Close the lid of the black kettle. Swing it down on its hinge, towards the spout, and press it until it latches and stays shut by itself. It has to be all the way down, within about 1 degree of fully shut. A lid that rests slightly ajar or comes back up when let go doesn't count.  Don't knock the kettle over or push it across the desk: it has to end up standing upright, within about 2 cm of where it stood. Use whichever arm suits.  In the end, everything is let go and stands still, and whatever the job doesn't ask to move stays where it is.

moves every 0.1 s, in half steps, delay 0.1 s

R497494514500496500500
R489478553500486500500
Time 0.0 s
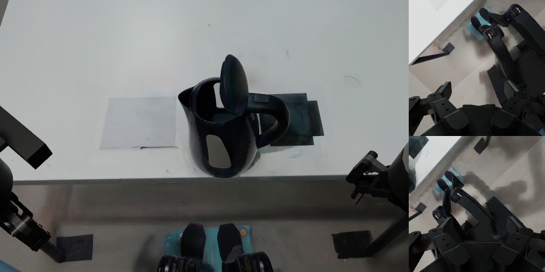C559 R567648304501600498576498435085 L440641300502600504578502437085

R472458611502472500500
R445442677502454502500
R408440737502440502500
R415456702502448502500
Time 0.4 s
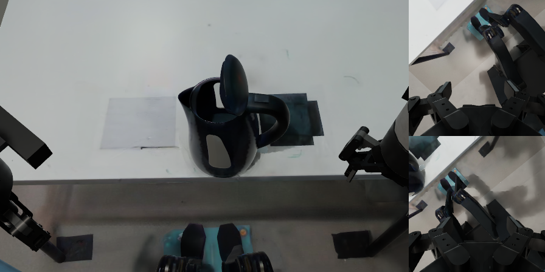C559 R562641321501600499585499447085 L440641300502600504578502437085

R379470727502442502500
R346492736502440502500
R370500688500452500500
R346516688500450500500
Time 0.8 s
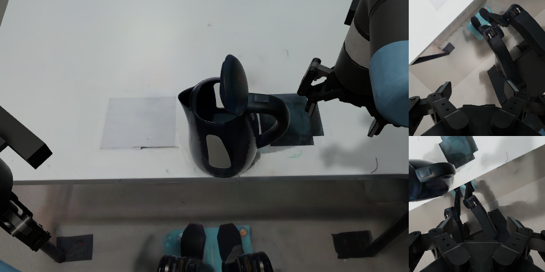C559 R549638345500600500594500466085 L440641300502600504578502437085

R344528666500454500500
R361530637500460500500
R396526595500472502500
R433520558500482500500
